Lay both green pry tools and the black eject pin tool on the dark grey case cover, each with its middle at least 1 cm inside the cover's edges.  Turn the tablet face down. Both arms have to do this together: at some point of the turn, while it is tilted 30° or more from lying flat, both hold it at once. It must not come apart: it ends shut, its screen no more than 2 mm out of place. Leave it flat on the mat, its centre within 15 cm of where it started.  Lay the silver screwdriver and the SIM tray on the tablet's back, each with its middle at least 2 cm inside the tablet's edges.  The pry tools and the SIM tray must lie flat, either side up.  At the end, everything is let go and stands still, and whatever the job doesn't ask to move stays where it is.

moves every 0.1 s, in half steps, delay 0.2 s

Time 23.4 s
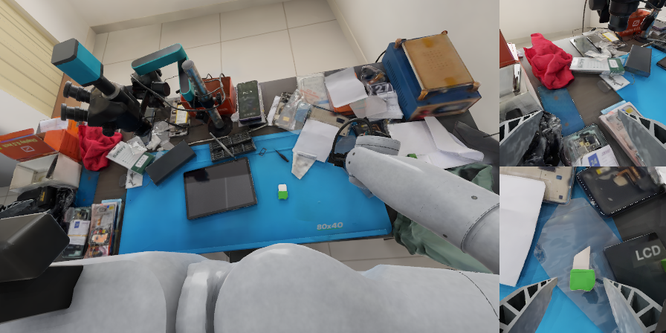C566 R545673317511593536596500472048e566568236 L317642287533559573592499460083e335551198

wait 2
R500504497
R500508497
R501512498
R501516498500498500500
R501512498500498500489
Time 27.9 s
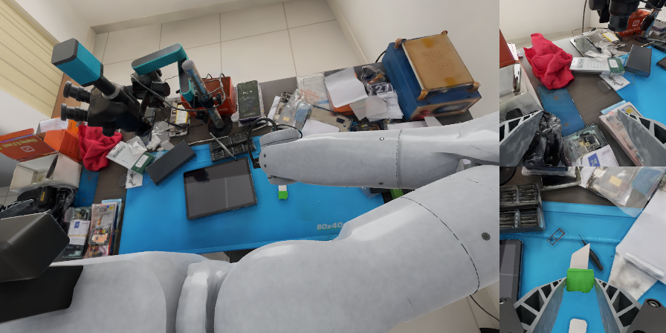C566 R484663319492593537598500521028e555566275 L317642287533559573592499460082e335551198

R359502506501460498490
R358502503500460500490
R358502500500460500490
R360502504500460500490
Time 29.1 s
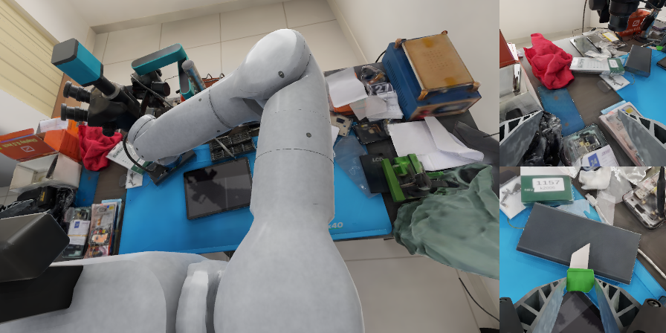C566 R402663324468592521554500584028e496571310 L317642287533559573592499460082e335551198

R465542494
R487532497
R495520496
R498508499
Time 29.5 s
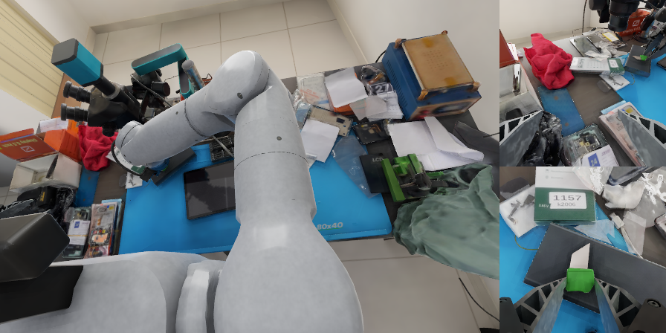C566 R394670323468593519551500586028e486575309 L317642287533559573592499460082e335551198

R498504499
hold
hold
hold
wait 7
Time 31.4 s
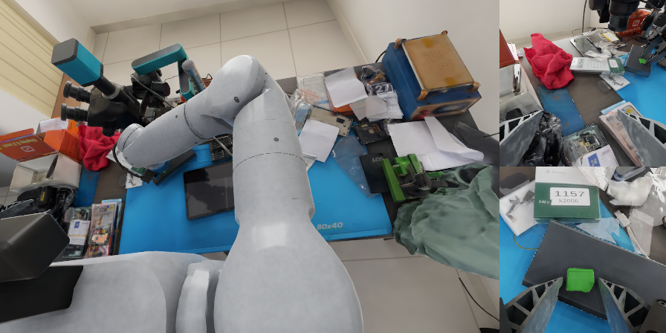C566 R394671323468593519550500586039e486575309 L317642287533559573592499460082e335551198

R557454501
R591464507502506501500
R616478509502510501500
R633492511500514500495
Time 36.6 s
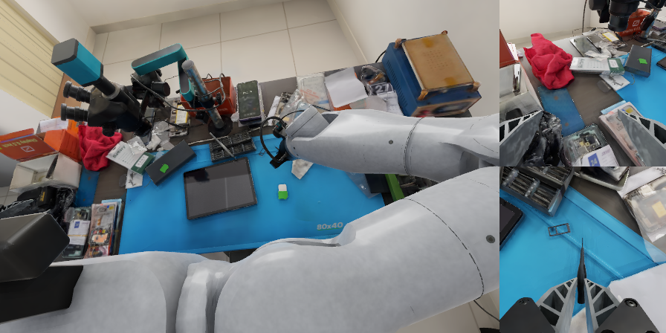C566 R495670327475593528575500566005e560564269 L317642287533559573592499460082e335551198

R483490501
R467482501
R426474503500494500494
R398470502500492500494
R372480499500486500494
R365492498500482500494
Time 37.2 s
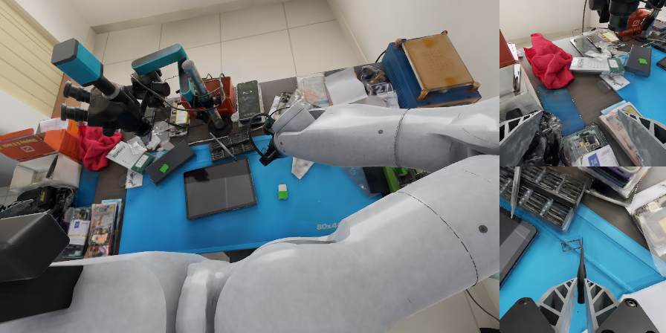C566 R483664328475593528575500567005e555563277 L317642287533559573592499460082e335551198

R359500498500480500494
R361502500500482500494
R359502498500482500494
R358502500500482500494
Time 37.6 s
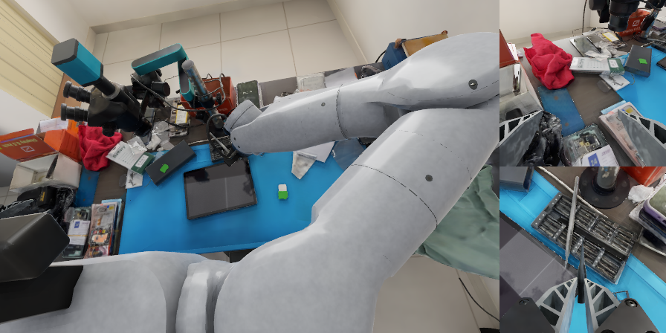C566 R456663329472593525567500574005e539564294 L317642287533559573592499460082e335551198

R358502500500482500494
R359502498500482500494
R362504498500484500494
R365506498500484500494
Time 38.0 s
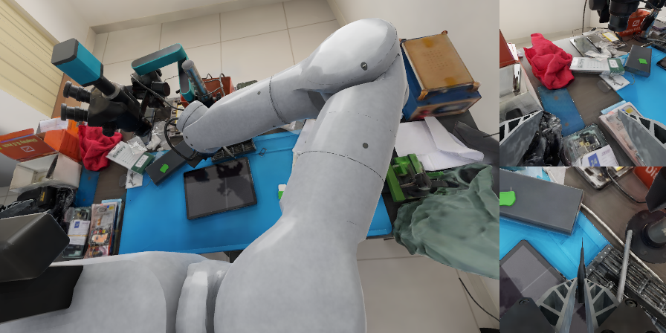C566 R428663330470593522558500581005e518567306 L317642287533559573592499460082e335551198

R385518496500486500494
R403532496500490500494
R437540497
R463542494
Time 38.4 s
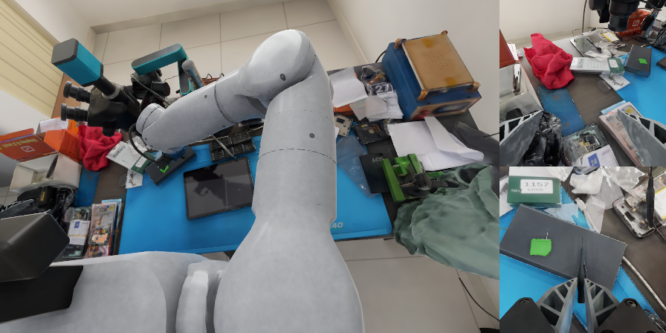C566 R405666330468593519551500586005e498571310 L317642287533559573592499460082e335551198

R484532497
R494520498
R500508500
R500504500
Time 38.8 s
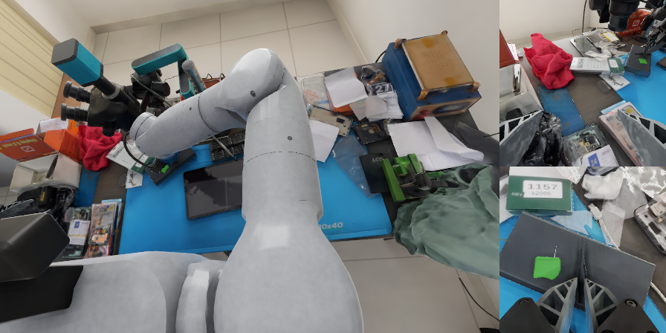C566 R401671330468593519550500587005e491575309 L317642287533559573592499460082e335551198

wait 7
R502502501500500500514
hold
R500500500500500500496
R500500500500500500490
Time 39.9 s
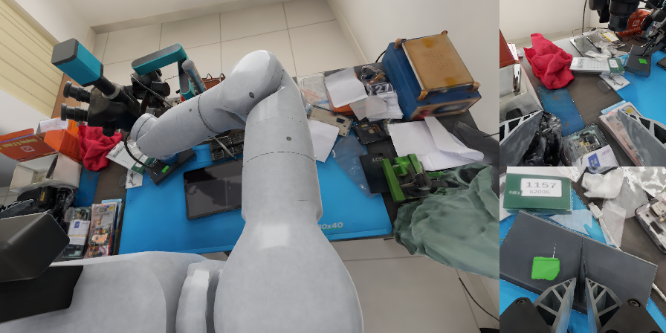C566 R401672330468593519550500587013e491576309 L317642287533559573592499460082e335551198

hold
hold
hold
hold
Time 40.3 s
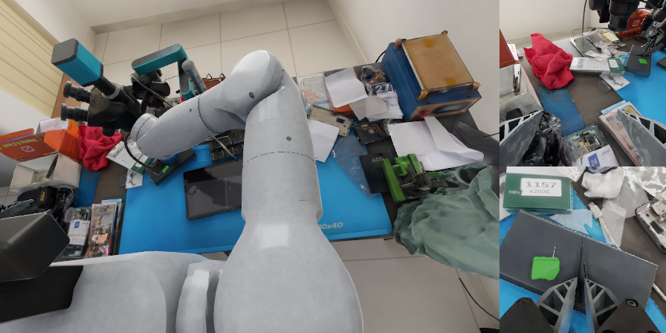C566 R401672330468593519550500587006e491576309 L317642287533559573592499460082e335551198

R500500500500500500512
R500498500500500500512
R503488500500500500513
R506476500500500500507
R528462492500506500505
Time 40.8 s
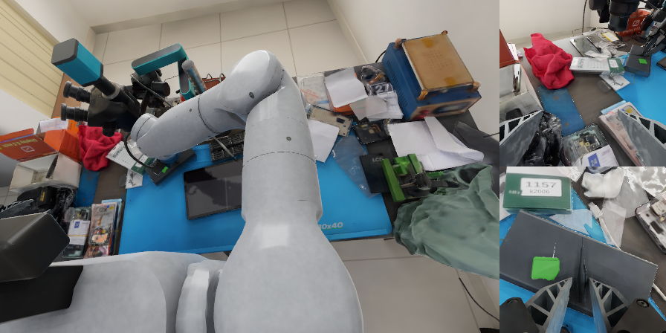C566 R401671330468593519550500587019e492575309 L317642287533559573592499460082e335551198

R550454487500510500500
R580464477500520503505
R604476470502532501500
R620490458498538499507
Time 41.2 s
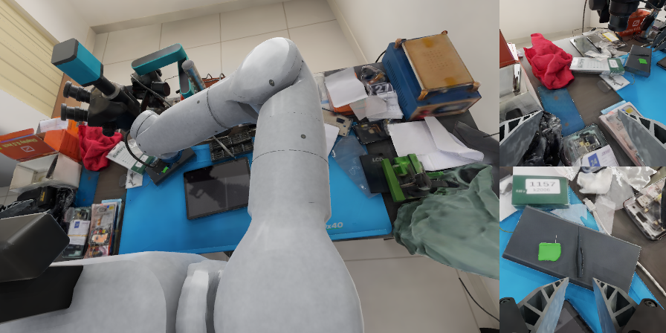C566 R410664327469592522557499582026e502572309 L317642287533559573592499460082e335551198

R620496455497540500505
R621500453497542500507
R622502452497544500505
R621502448497542500507
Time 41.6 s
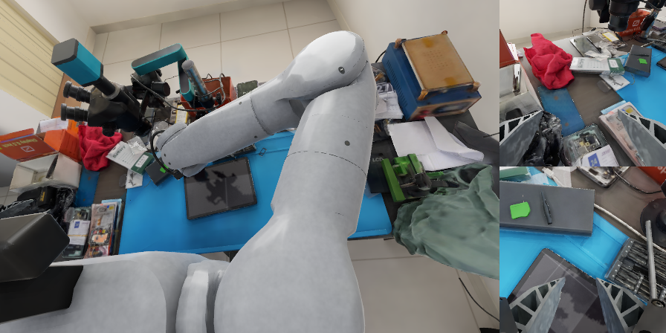C566 R434662319477592531579499561034e521571305 L317642287533559573592499460082e335551198

R622502446497542500505
R622502449497542500507
R622504449497542500505
R621508451498540499500
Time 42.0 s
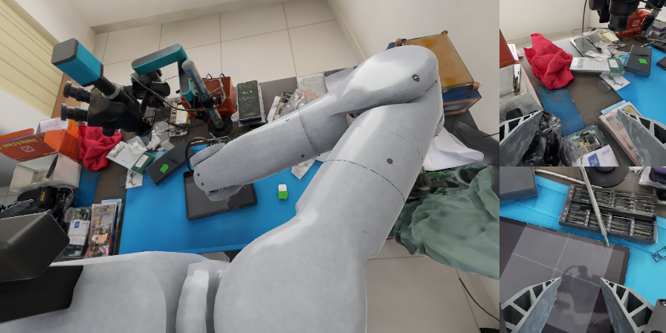C566 R459663309487592536594500534043e539572294 L317642287533559573592499460082e335551198

R621514451497538500500
R611522453497534500500
R606528456497532500500
R574534466497522500500
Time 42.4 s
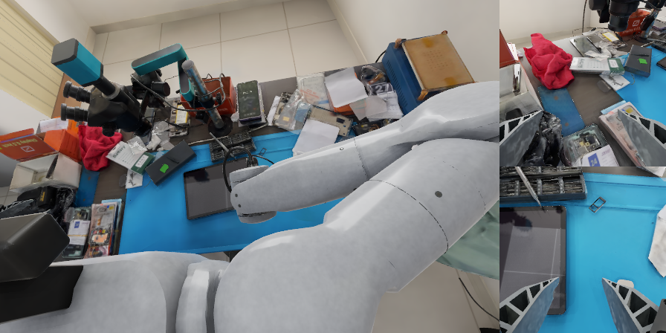C566 R482665301497592539600500509045e554572278 L317642287533559573592499460082e335551198

R550538475498516499500
R523532488498506499500
R509526492
R501512498
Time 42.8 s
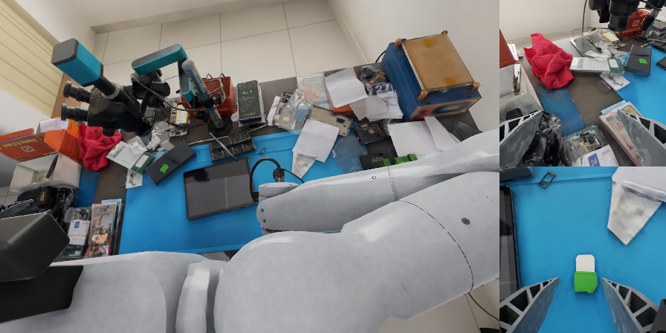C566 R493672296501593538600500497045e560572268 L317642287533559573592499460082e335551198

R501504498
hold
hold
hold
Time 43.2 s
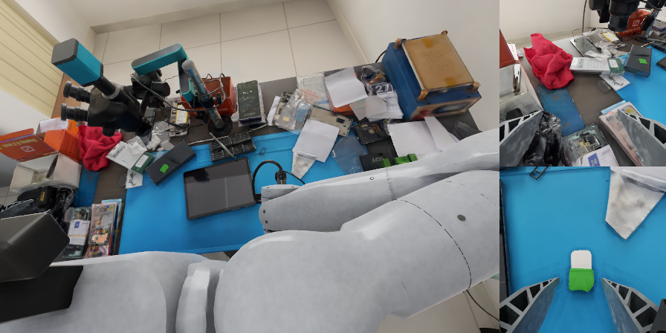C566 R493673296501593538600500497045e560573268 L317642287533559573592499460082e335551198

R500504500
R500508497
R498514496500496500500
R498518496
R500514497500498500494
R498510499500500500494
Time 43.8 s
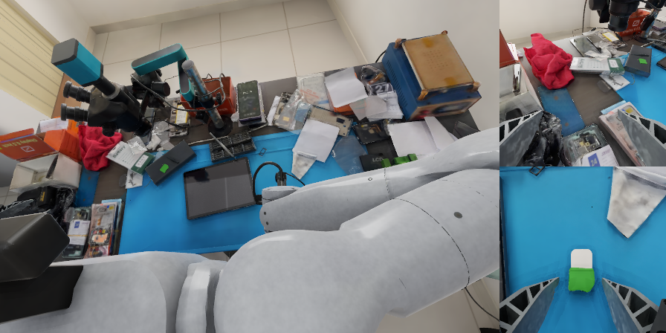C566 R493675296500593538600500499045e559573269 L317642287533559573592499460082e335551198

R498504499500500500477
R498502499500500500480
R500500500500500500490
R500500500500500500492
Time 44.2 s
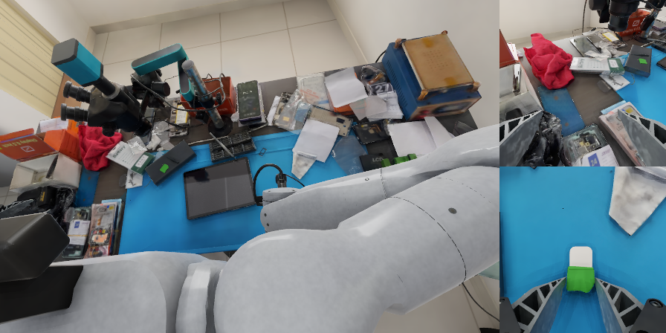C566 R493677296500593538600500499029e559574270 L317642287533559573592499460082e335551198

R500500500500500500492
R500500500500500500492
R500496500500500500484
R500494500
R500478500
R497464500
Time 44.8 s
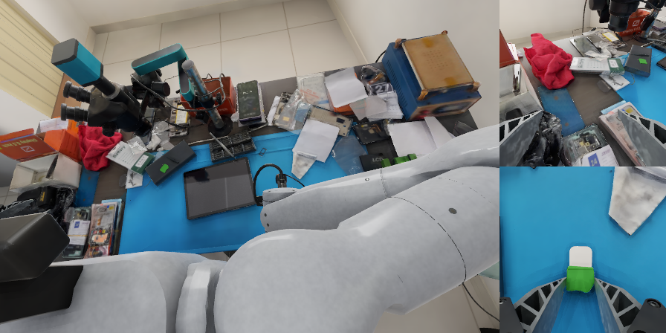C566 R493677295500593538600500499028e559573269 L317642287533559573592499460082e335551198

R497462503
R497468503
R499480502
R499492502
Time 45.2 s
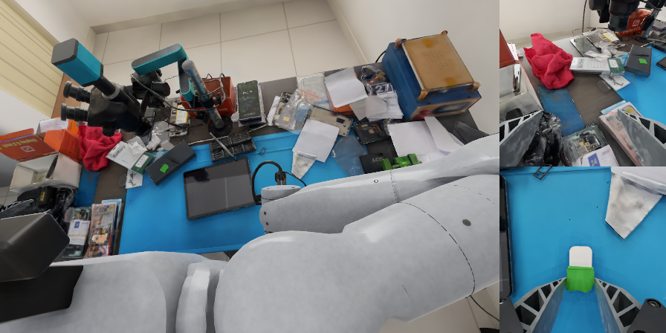C566 R493671295501593538600500499028e561572266 L317642287533559573592499460082e335551198

hold
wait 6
R484490507
R469482515
R432472534502488501490
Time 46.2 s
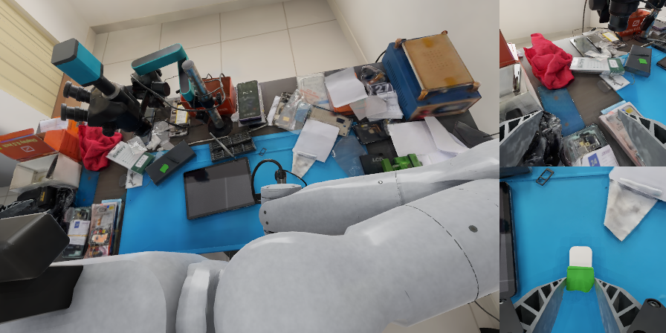C566 R493669295501593537600500498028e560571268 L317642287533559573592499460082e335551198

R406470546502478501490
R386478560503464500490
R377488564503454500490
R372492564503450503490
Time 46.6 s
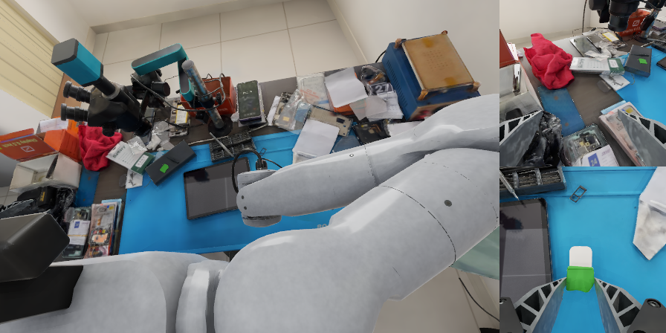C566 R476664303496593536599500512028e551572282 L317642287533559573592499460082e335551198

R375496564502450501490
R376496565503450500490
R375494564504450501490
R376496562503452500490
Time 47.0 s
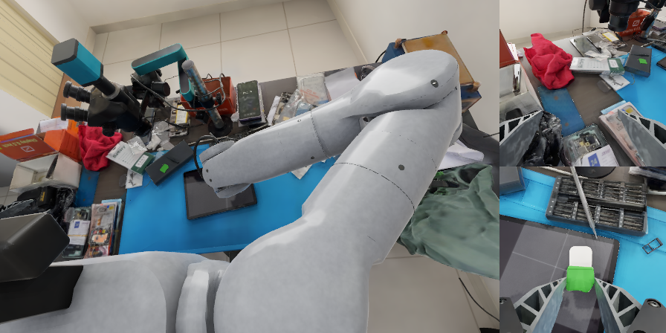C566 R454664314484593532590501543028e536571296 L317642287533559573592499460082e335551198

R377496564503452500490
R377496564504452501490
R382500562503456500490
R398516552503466500490
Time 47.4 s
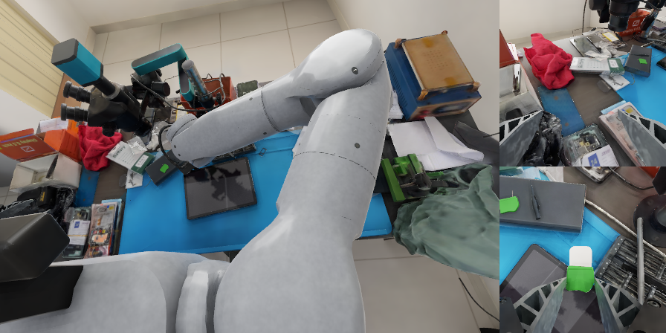C566 R426663327471593523565501576028e516570307 L317642287533559573592499460082e335551198

R416528544503476500490
R448540521501488498490
R470542511
R486532501
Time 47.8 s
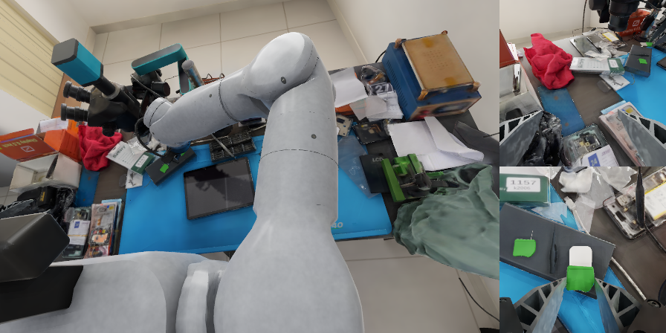C566 R409667336467593519550500586028e500572310 L317642287533559573592499460082e335551198

R494518500
R499508502
R500506500
R500504500
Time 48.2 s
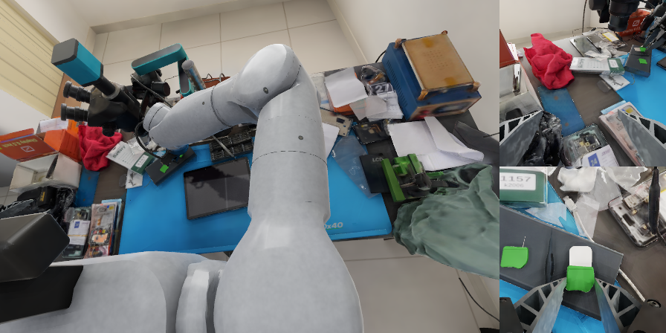C566 R408671336468593519550500587028e497574310 L317642287533559573592499460082e335551198

hold
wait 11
R500500500500500500514 L517502501499508504500
R500500500500500500508 L533506502498516509500
R503488500500500500511 L567508505495532515492
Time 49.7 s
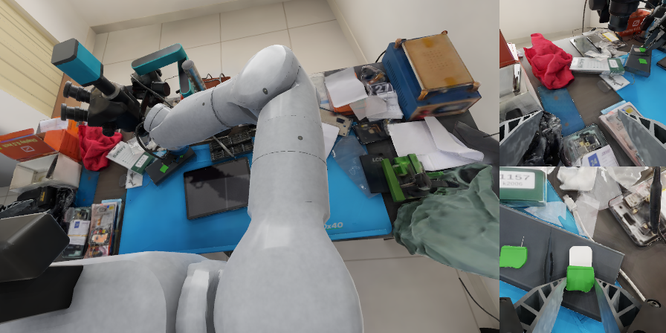C566 R408672336468593519550500587031e497574310 L318642287534560572591500458082e335551198

R506476500500500500505 L592512503494544519492
R524460494504492501500 L611512508495552522489
R542452488509484502500 L618514506494556526493
R565464476519468503500 L623512510495558525490
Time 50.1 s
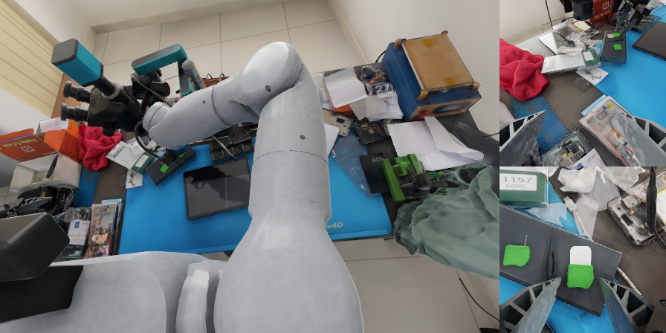C566 R409669336467592519549499587041e499573310 L332645287543568560577508436074e335550199

R578478470529454503500 L624512509495558525493
R586492458533446502500 L626514510494558526489
R586496458536442504500 L626512510493558523492
R587498453534442503500 L627512508493560523490
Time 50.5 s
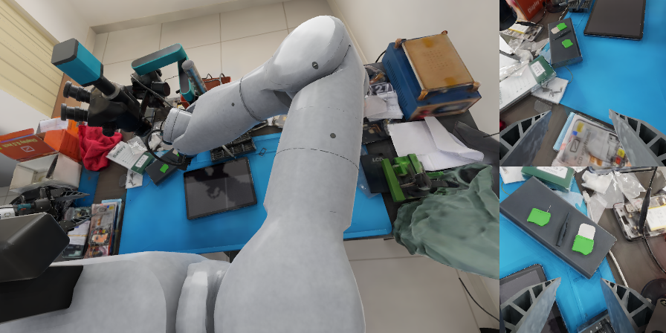C566 R423663330457586526517480596041e515564307 L359649288547582533536516408060e332552205

R587498456536442501500 L627514508493560523493
R584496456537442503505 L621514524495556522492
R584498456536442504505 L614518539494552519495
R583500458534442503500 L603520567496548517500
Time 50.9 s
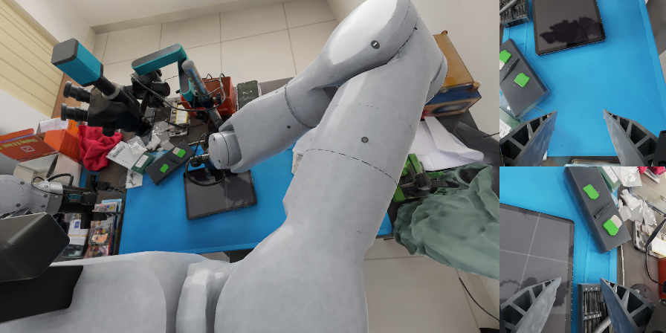C566 R439663320442577526474452584043e529556301 L382653290539592509493513401048e328562222

R585500462536444501500 L592522586497544516500
R583498461537444503500 L587524598498540514500
R581498461537444506500 L583528597495538515500
R578502467536446504500 L567534578497532513500
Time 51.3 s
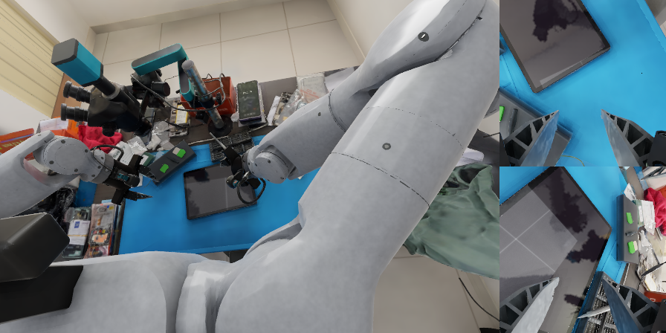C566 R453663311431570517446434553045e538551294 L398658303528596496464506407046e331578249

R576508473533452502500 L552536563499524510500
R555516481524466502500 L528542532498512506500
R537524490516480500500 L514542514e522498529
R518524494507490501500 L503536503e510492516
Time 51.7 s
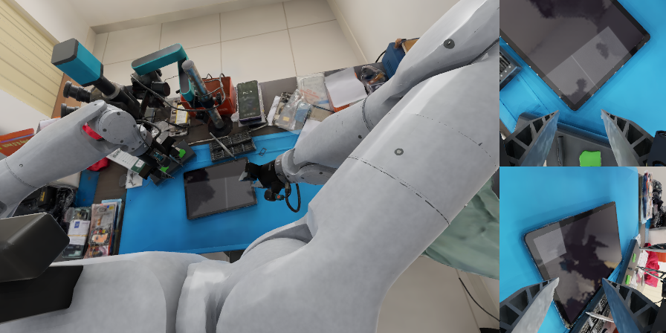C566 R468664302424564504436424507045e543550289 L411666318518598489445501417046e344586272

R506522500 L496522502
R499512502 L499510502
hold
hold
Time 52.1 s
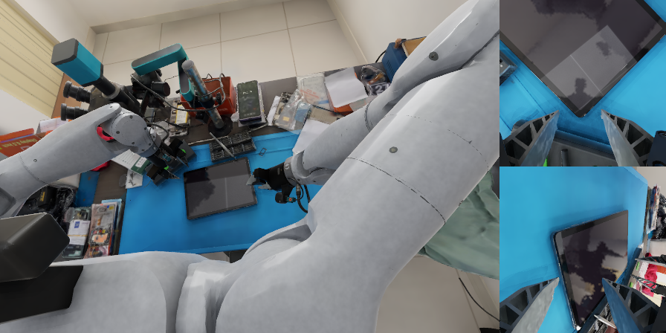C566 R471668301423564502436423503045e544552290 L411671318517598489445500417046e346586275

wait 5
R500502500 L500504500
R498506499 L500508500
R497512500 L501516498
R496516499 L503522497
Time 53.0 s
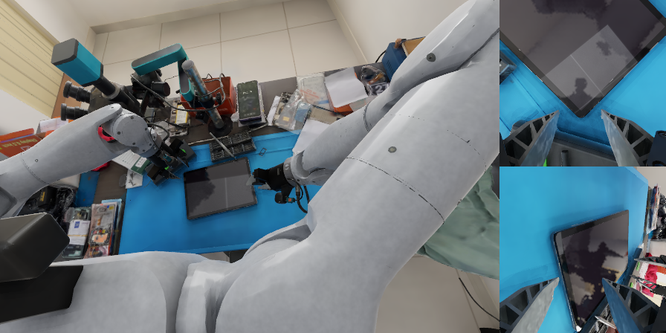C566 R470669302423564503436423502045e543553290 L411672318517598489445500417046e347586275

R494514495 L508520494500502500500
R491512492 L513516490
R499508476500508500500 L524508484500508500500
R510502461500512500500 L534502476500512500500e513494516
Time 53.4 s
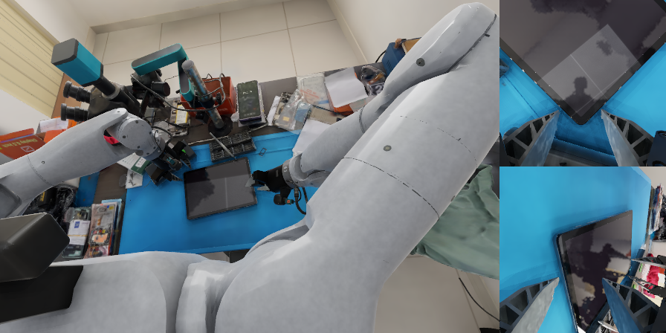C566 R469671301423564503436423502045e544555290 L412676318517598489444500417046e348587276

R522500434496516502500 L546498471498516499500e519492521
R530498428497520503500 L550498469499520502500
R533498418497522503500 L555500463500522500500
R533498418497524503500 L556500461498524499500
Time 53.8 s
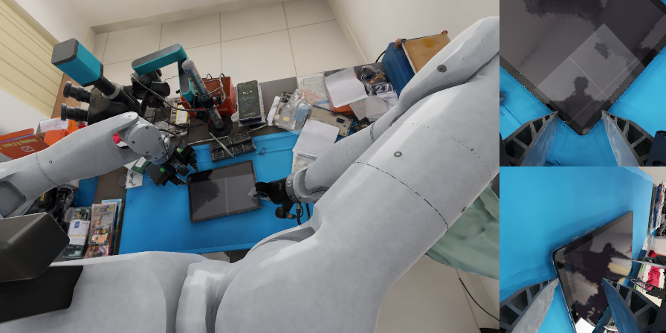C566 R473672290424563511437423508045e549557285 L420677313516598487436500423046e351588279

R531498421497524503500 L556498461498524499500
R528498421497524503500 L556498461500522500500
R526498420497524503500 L558498460499522502500
R525498419497522503500 L559498461497524500500e542496531
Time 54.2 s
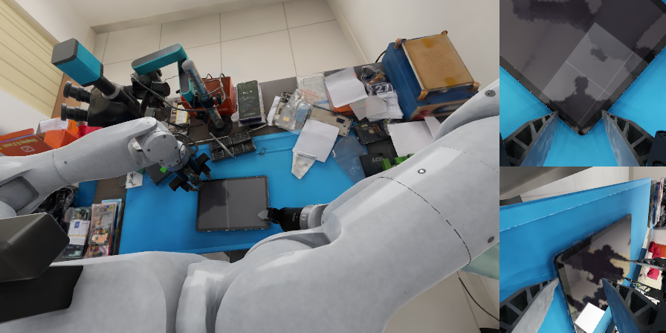C566 R479672277425563522440422516045e556559276 L430677307514598485426501433046e356589283

R523500420497522503500 L559498461498524499500e545494530
R522500419499524504500 L558500463500522500500
R521500423499524504500 L558498463500522500500
R521500429497522503500 L555498463500520500500
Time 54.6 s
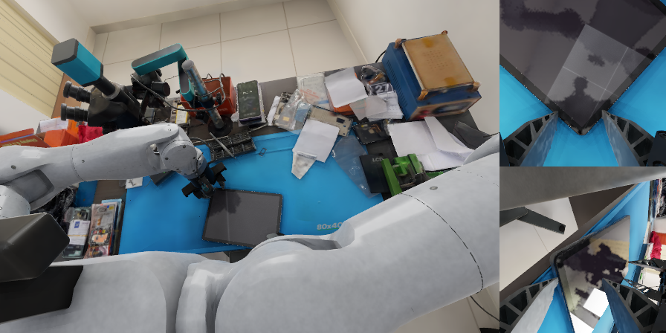C566 R485671259429561535445420525046e562564263 L443677299511598483415500447046e366589288

R516500448499516502500 L539498473500514500500
R510500464497510500500 L525500480498510499500
R504500483500506500500 L511500491e513488509
R502500494 L503500497e506488508
